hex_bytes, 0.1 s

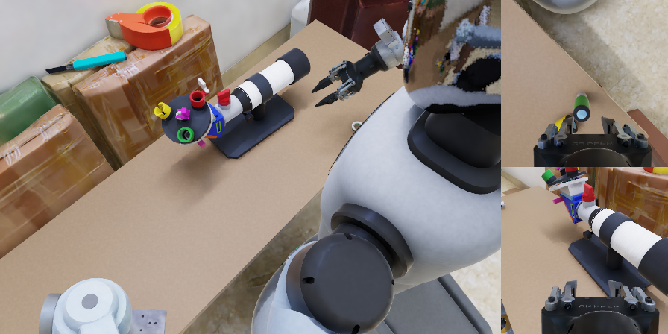R 176 817 703, -77 61 -15, -13 7 99, 49. L -251 829 96, -17 99 -1, 2 -1 -100, 43. Camera 1415, 0 86 51, 100 0 0

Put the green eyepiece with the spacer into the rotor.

6AD8247778218077AF848800800800800800800937
